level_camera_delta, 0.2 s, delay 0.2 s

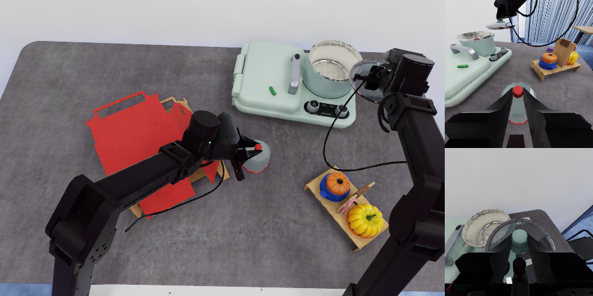R 444 648 581, 21 49 84, 97 0 -24, 30. L 110 733 398, 89 40 24, 26 0 -97, 19. Camera 850, 3 88 48, 100 -3 0

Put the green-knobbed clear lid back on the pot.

R462489545503491499485 L500500500500500500481
